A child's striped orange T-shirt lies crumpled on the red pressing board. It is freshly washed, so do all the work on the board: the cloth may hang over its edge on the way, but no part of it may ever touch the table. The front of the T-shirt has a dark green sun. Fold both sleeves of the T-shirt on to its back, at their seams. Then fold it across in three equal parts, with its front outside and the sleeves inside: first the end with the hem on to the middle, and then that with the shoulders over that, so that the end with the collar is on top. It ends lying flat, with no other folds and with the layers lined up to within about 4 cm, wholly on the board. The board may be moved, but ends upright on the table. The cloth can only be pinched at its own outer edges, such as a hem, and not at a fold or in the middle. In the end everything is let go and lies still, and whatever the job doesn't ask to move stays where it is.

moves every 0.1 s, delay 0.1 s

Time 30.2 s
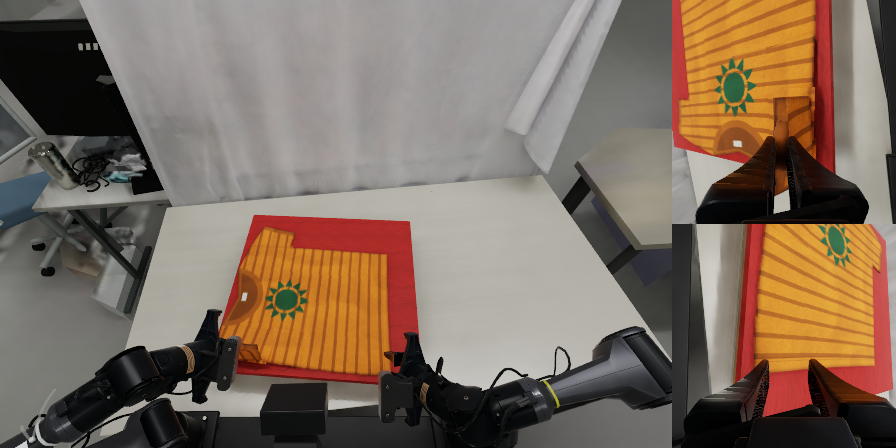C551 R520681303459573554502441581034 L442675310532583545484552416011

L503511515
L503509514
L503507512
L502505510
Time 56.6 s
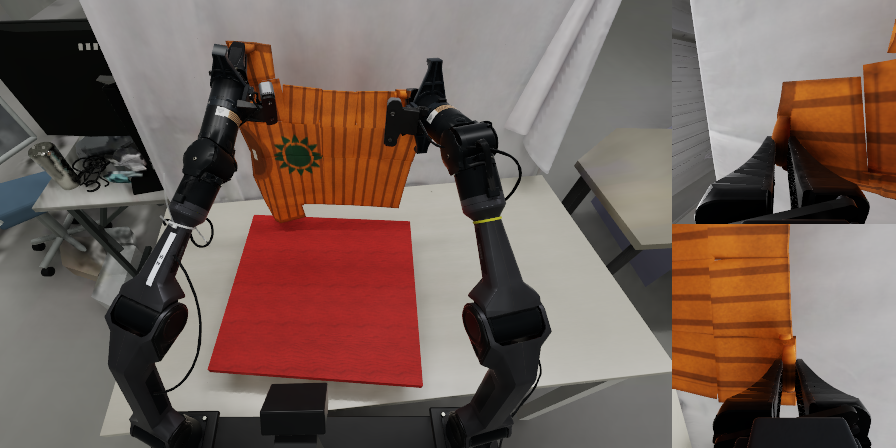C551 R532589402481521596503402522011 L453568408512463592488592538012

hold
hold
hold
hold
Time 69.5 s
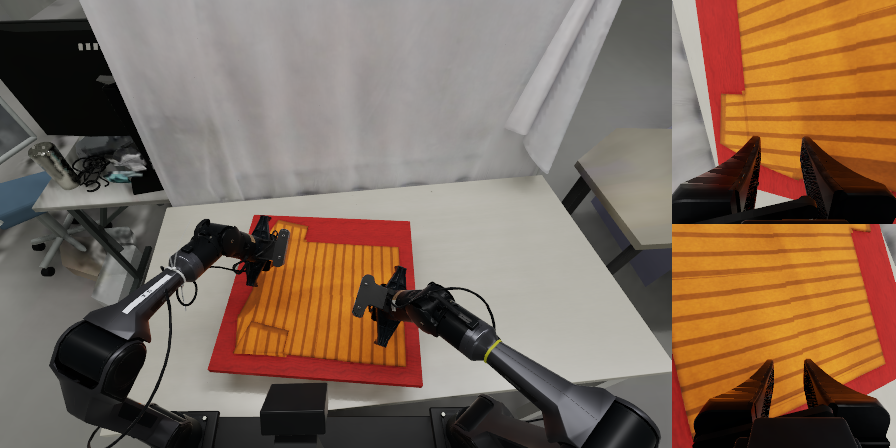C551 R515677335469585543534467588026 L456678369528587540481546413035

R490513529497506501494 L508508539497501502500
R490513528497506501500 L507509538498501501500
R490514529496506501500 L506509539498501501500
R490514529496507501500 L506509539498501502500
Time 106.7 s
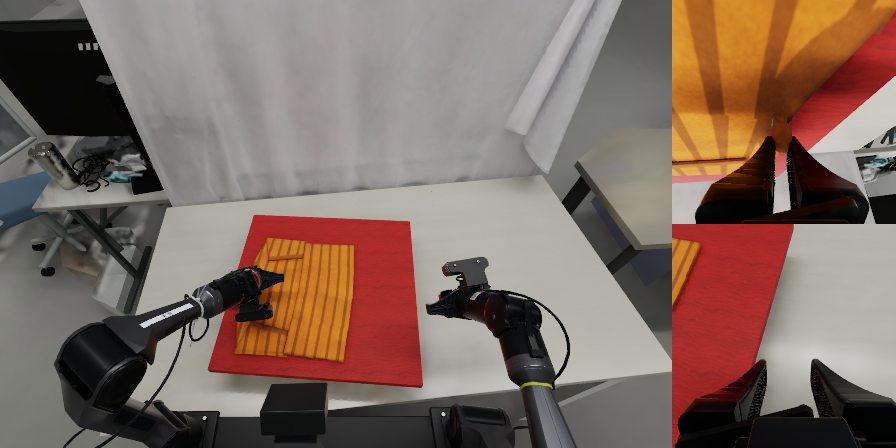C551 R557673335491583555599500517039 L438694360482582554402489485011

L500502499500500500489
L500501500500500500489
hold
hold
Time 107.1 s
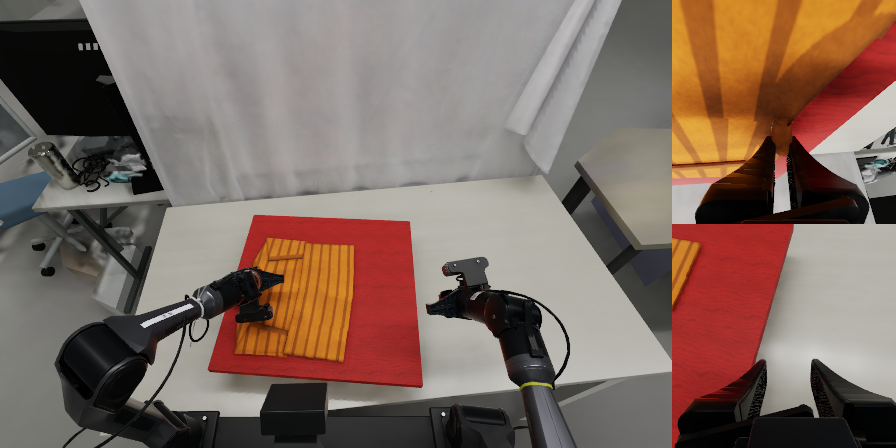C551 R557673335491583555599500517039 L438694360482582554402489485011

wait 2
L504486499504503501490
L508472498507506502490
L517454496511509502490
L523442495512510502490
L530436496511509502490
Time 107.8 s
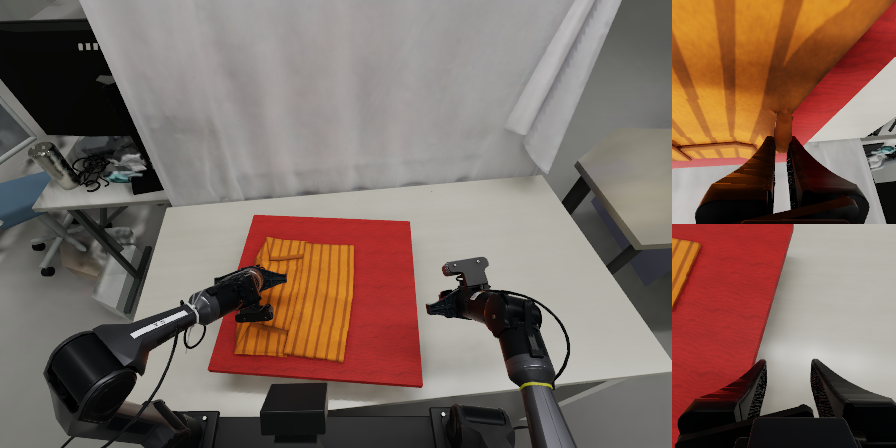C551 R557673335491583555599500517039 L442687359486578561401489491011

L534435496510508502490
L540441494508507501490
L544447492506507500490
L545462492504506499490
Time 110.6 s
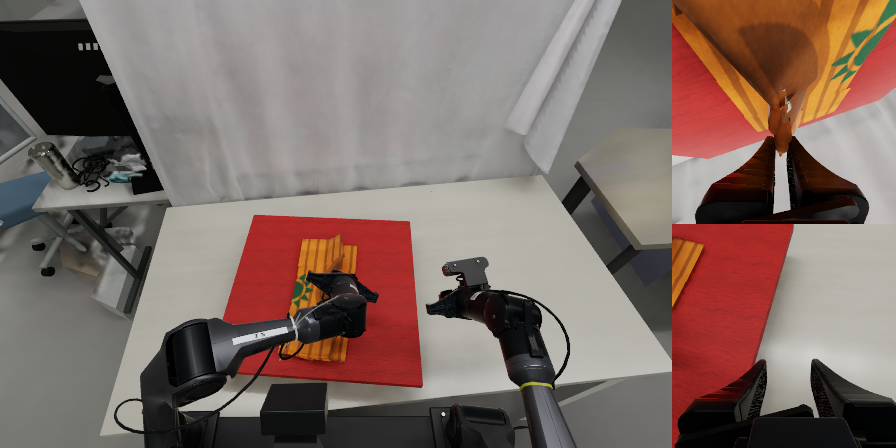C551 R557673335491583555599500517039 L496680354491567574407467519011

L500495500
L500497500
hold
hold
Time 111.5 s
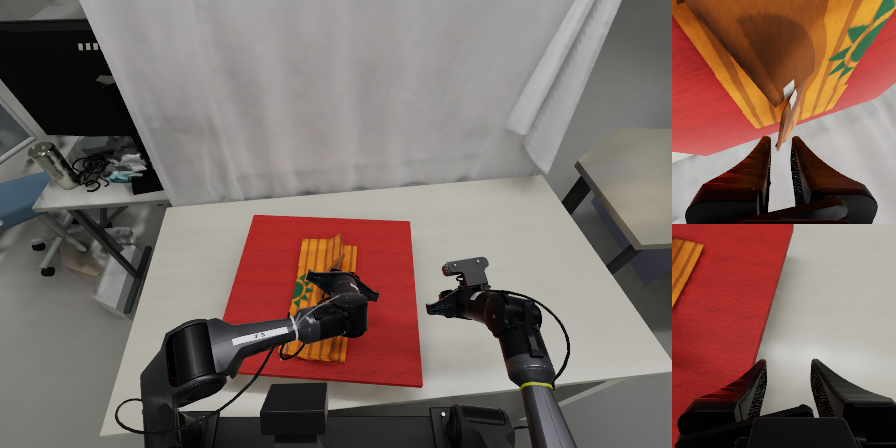C551 R557673335491583555599500517039 L496679354490566575407467517026

hold
hold
hold
hold
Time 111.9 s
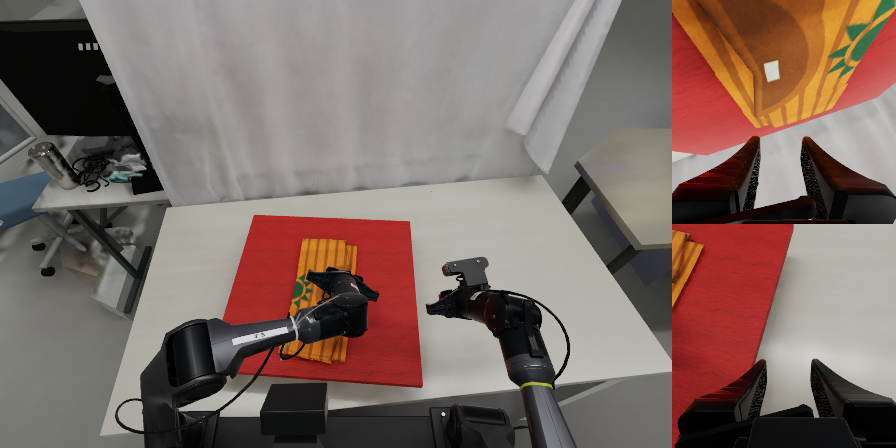C551 R557673335491583555599500517039 L496679354490566575407467517036

hold
hold
hold
hold
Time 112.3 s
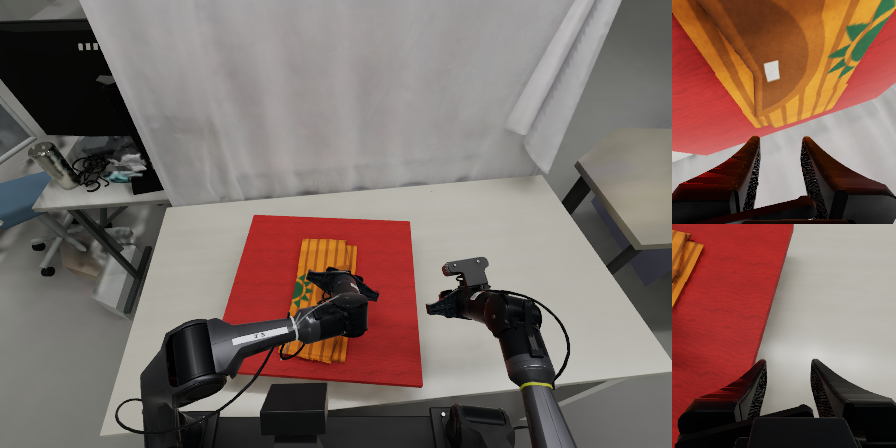C551 R557673335491583555599500517039 L496679354490566575407467517036

L500485493502500493500
L501470486505500486500
L495471486503494483500
L490481489499489482500
L483494493495485483500
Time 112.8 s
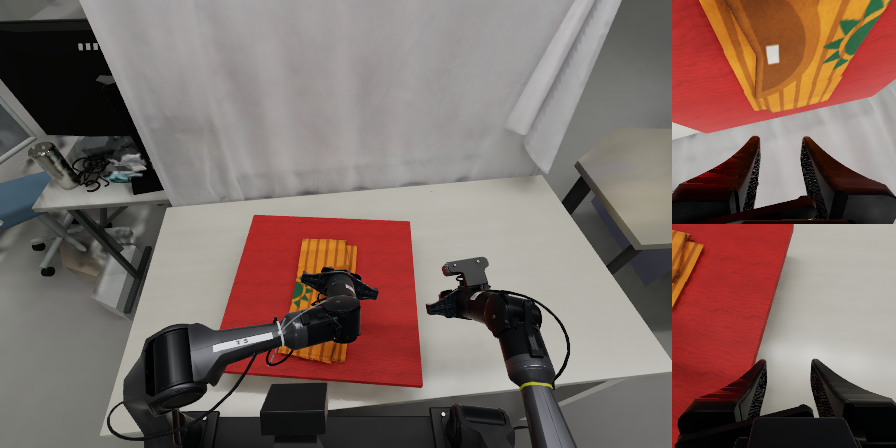C551 R557673335491583555599500517039 L495671350496564577403478513036

L478502494493482485500
L474504495492480485500
L473504496492479485500
L473504496492479485500
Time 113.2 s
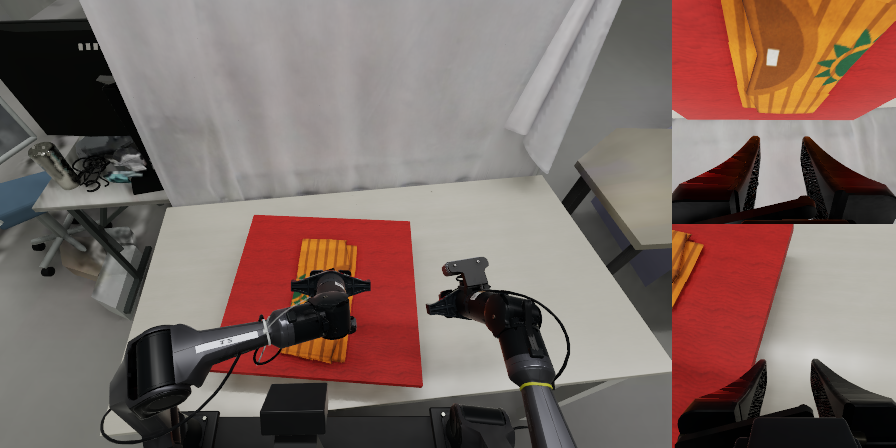C551 R557673335491583555599500517039 L489670348494569572400496495036

L474504495493479485500
L474504495493479485500
L474504495493479484500
L474504495494479484500
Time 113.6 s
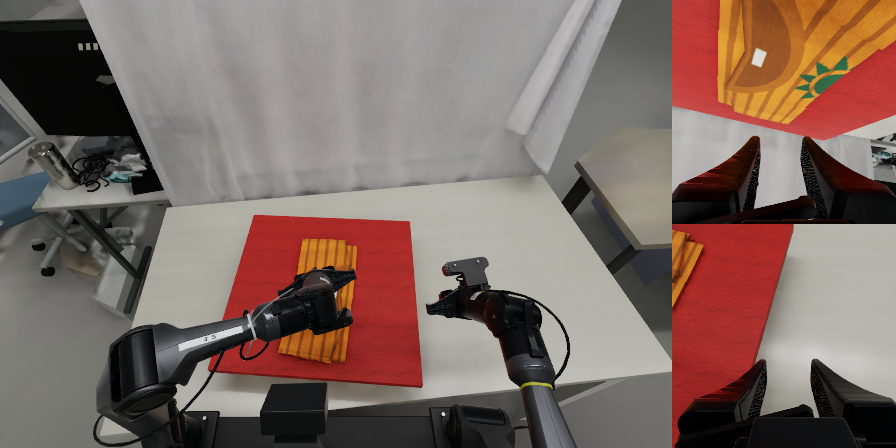C551 R557673335491583555599500517039 L482670347490574566404511473036

L475503494494479484500
L476503494494478484500
L476503495495478484500
L476504495495478484500
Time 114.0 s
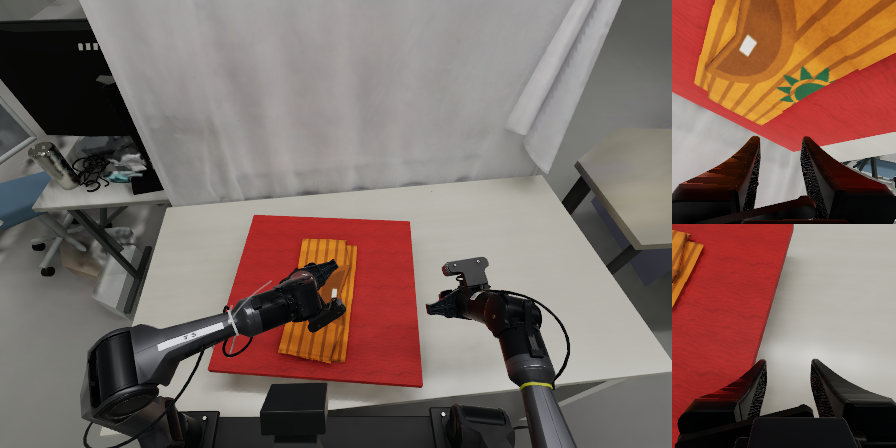C551 R557673335491583555599500517039 L473670346489580559418526449036

L476504494495479485500
L477504494495479484500
L478503495496479484500
L479503495496478483500
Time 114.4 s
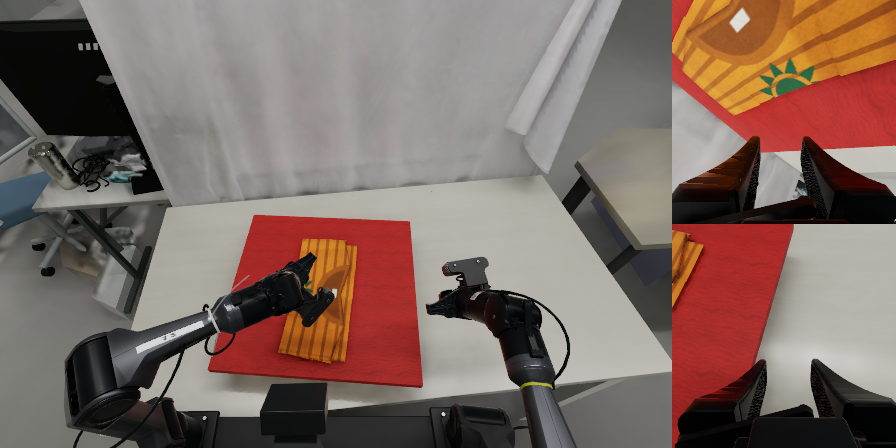C551 R557673335491583555599500517039 L466670344488583554434534433036

L480503495497479483500
L481503495497479483500
L482503496498479483500
L482502496498479482500
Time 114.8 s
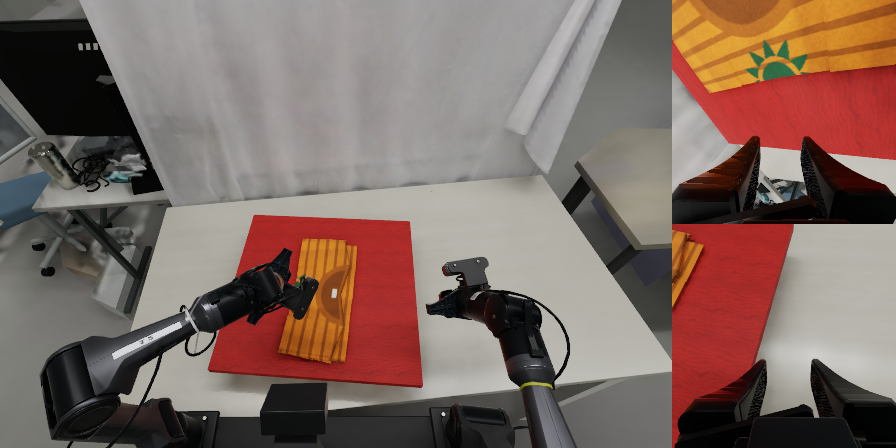C551 R557673335491583555599500517039 L457671343489587548461541417036

L482502496498479482500
L483502496499479482500
L483502497499479483500
L483502497499478483500
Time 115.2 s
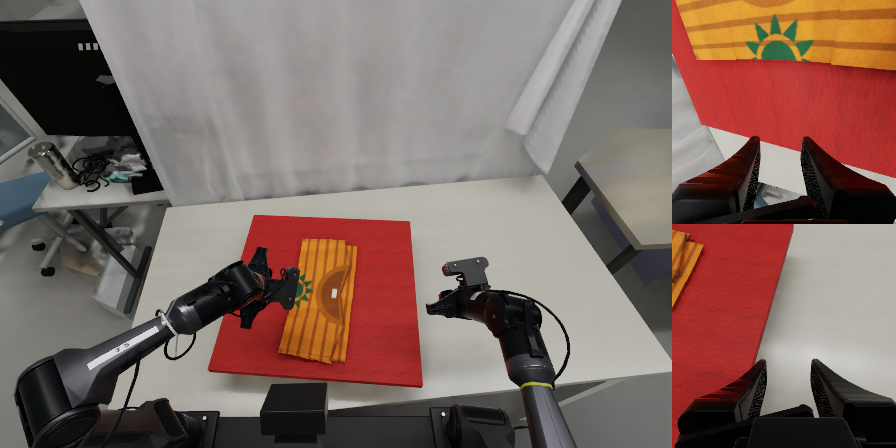C551 R557673335491583555599500517039 L449671341492589545489544411036

L483502497499478482500
L484502497500479482500
L484501497500479482500
L484501497501479483500
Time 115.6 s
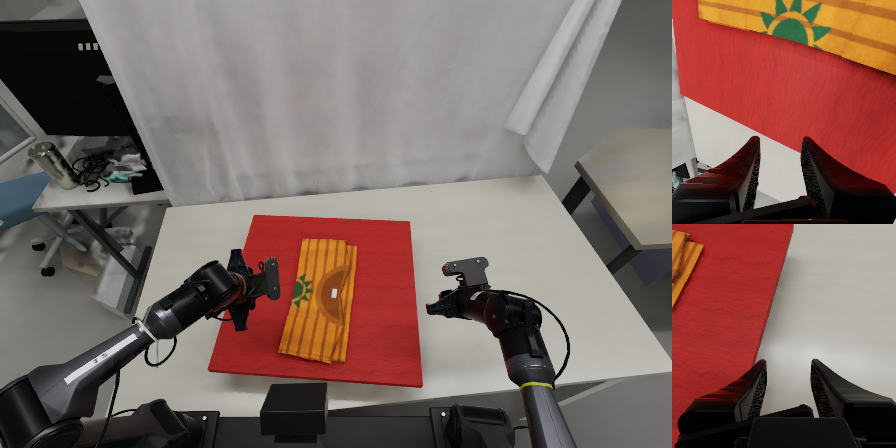C551 R557673335491583555599500517039 L443671340495590543514543411036

L484501498501478483500
L484501498501478482500
L484501498501478482500
L484501498501479482500
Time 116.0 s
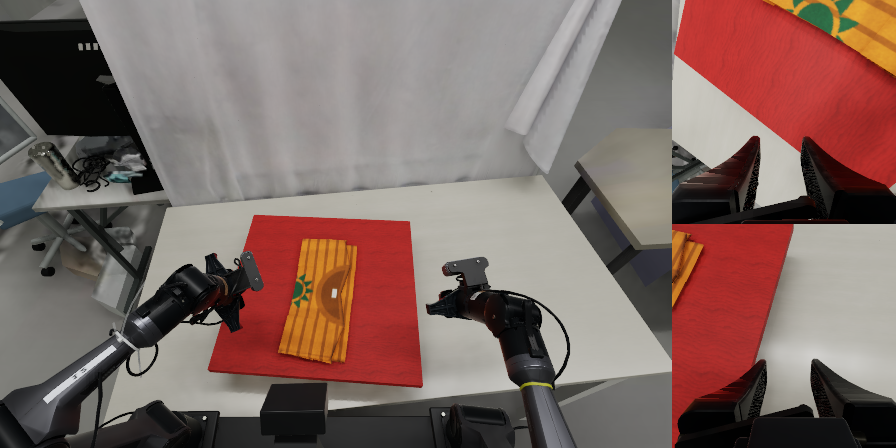C551 R557673335491583555599500517039 L435672338499590543545539419036

L484500499502479482500
L484500499502479483500
L484500499503478483500
L484500499503478483500
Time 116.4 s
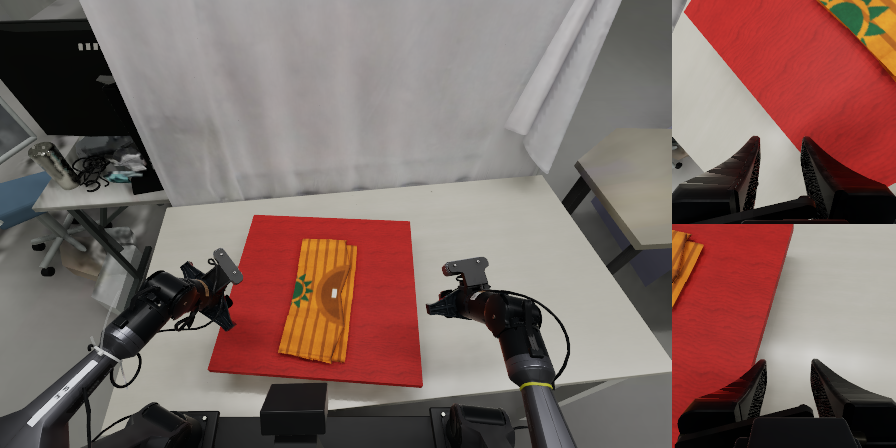C551 R557673335491583555599500517039 L429672337503590544565532431036

L484499500503478482500
L484499500503479482500
L484499500504479482500
L485499500504480484500
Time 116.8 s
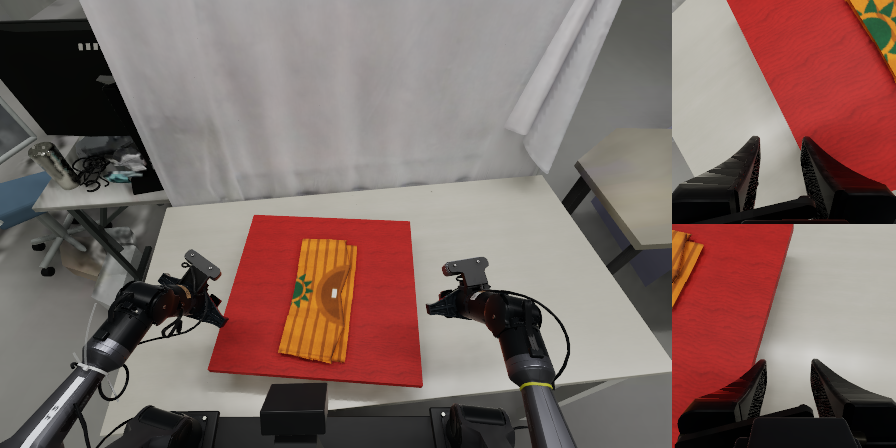C551 R557673335491583555599500517039 L421672335507588546586518452036

L487498501504483486500
L489498502504485488500
L494498503504490491500
L495498504504492493500
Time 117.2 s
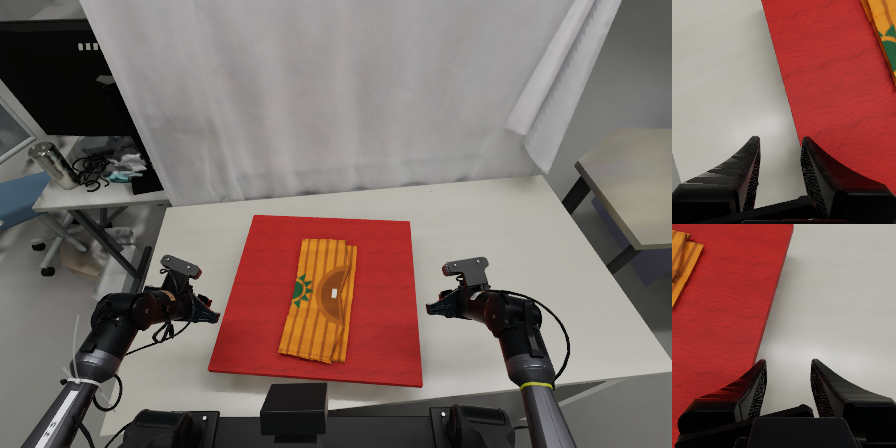C551 R557673335491583555599500517039 L417672334509587549594509466036

L495498504504492493500
L493498503504491493500
L493498503504490492500
L493497503504491493500
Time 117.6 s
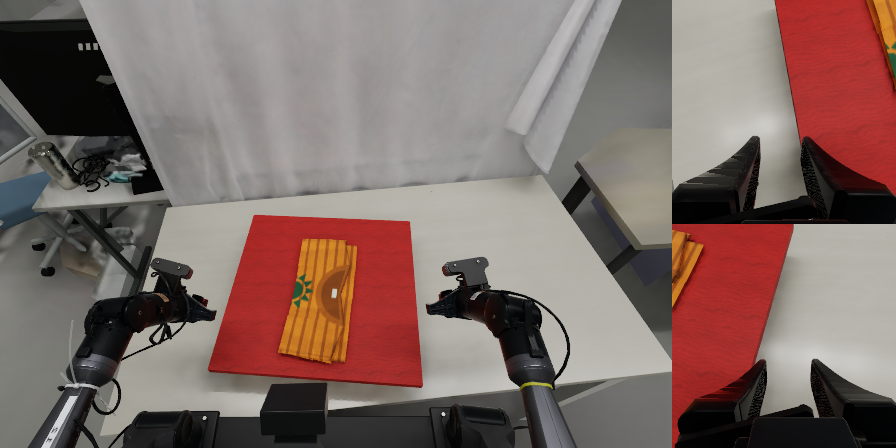C551 R557673335491583555599500517039 L415673334510586551597504475036

L496497504504494495500
L499497504503497497500
L500498504503498498500
L500498504503498498500
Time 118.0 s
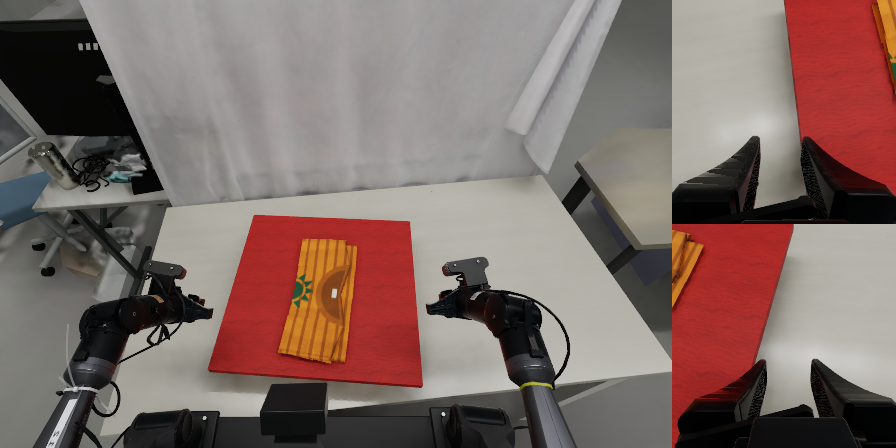C551 R557673335491583555599500517039 L414673334510585552598501480036

L500498504503498498500
L500498504503498498500
L500498504502499498500
L500499503
hold
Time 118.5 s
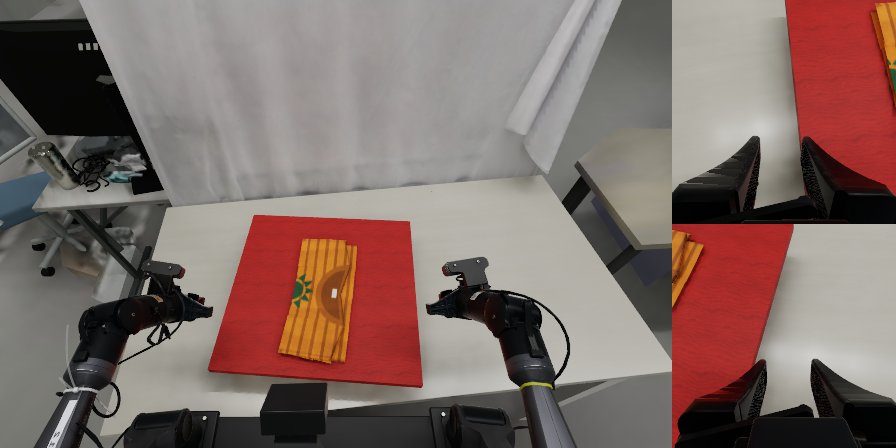C551 R557673335491583555599500517039 L414672335511584554598499481036

hold
hold
hold
hold
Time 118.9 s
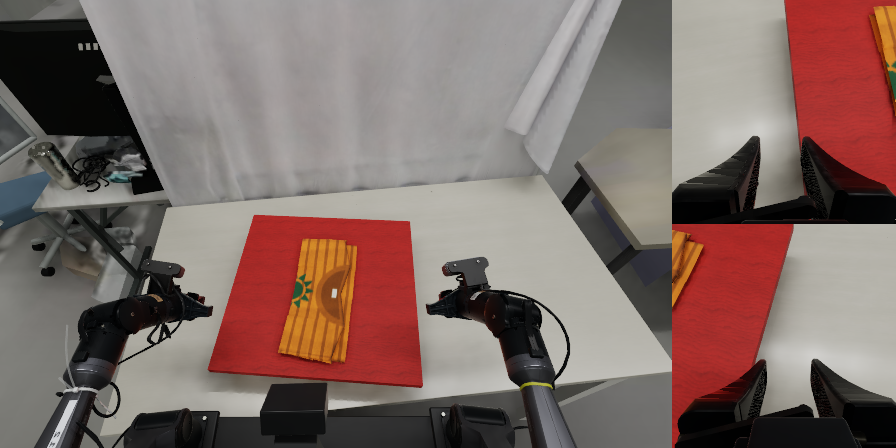C551 R557673335491583555599500517039 L414672335511583554598499481036

hold
hold
hold
hold
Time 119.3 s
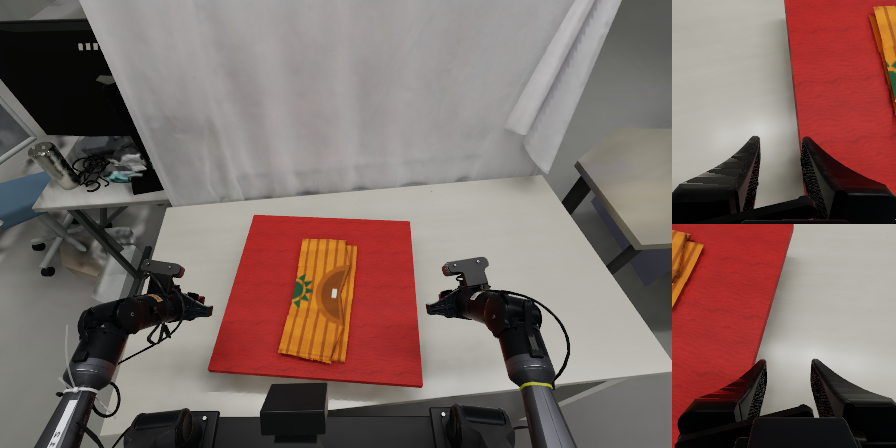C551 R557673335491583555599500517039 L414672335511583554598499481036

hold
hold
hold
hold
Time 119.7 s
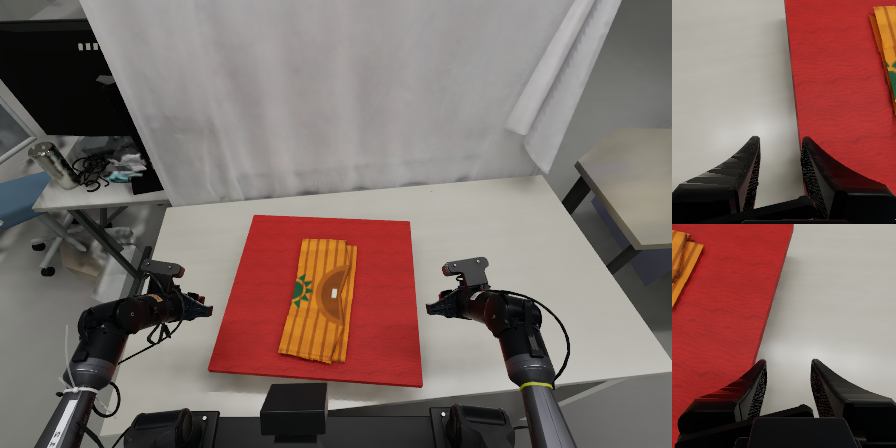C551 R557673335491583555599500517039 L414672335511583554598499481036

hold
hold
hold
hold
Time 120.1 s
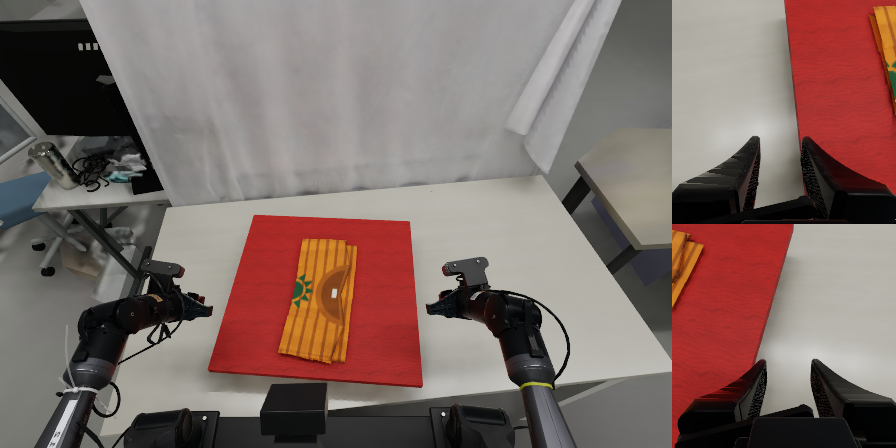C551 R557673335491583555599500517039 L414672335511583554598499481036

done
